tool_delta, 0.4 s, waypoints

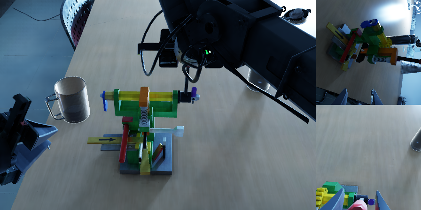R 57 320 514, 3 60 80, 100 -1 -3, 31. L -172 373 354, 45 47 76, 49 -84 23, 25. Camera 600, 0 65 76, 100 0 0

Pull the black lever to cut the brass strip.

R500499475501500500501 L500500500500500500499
